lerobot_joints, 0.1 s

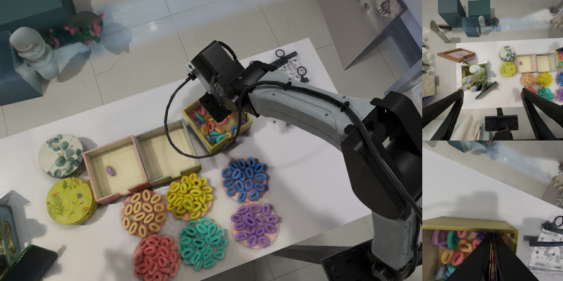R joints 24 122 86 -32 6 0, 451 -128 32, 39 6 -92, 37 -92 10, 6. L joints 12 77 99 -83 6 12, 279 350 320, 48 -1 -88, -3 -100 -1, 98. Camera 150 -4 759, 28 -10 -96, -35 -94 0
{"right_j1.pos": 24.0, "right_j2.pos": 122.4, "right_j3.pos": 86.2, "right_j4.pos": -31.7, "right_j5.pos": 6.1, "right_j6.pos": -0.1, "right_grip.pos": 6, "left_j1.pos": 12.0, "left_j2.pos": 77.2, "left_j3.pos": 98.9, "left_j4.pos": -83.4, "left_j5.pos": 6.2, "left_j6.pos": 12.1, "left_grip.pos": 100}

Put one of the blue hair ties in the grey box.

{"right_j1.pos": 24.4, "right_j2.pos": 116.6, "right_j3.pos": 83.6, "right_j4.pos": -32.7, "right_j5.pos": 5.9, "right_j6.pos": 1.1, "right_grip.pos": 1, "left_j1.pos": 12.0, "left_j2.pos": 77.2, "left_j3.pos": 98.9, "left_j4.pos": -83.4, "left_j5.pos": 6.2, "left_j6.pos": 12.1, "left_grip.pos": 100}
